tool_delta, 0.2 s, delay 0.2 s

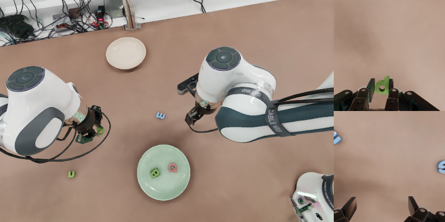R 134 660 249, 4 100 0, 84 -3 55, 84. L -256 646 191, 1 100 -1, 28 0 96, 23. Camera 747, 0 92 38, 100 0 0

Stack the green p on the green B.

R540624516504502514500 L367449505499501501477
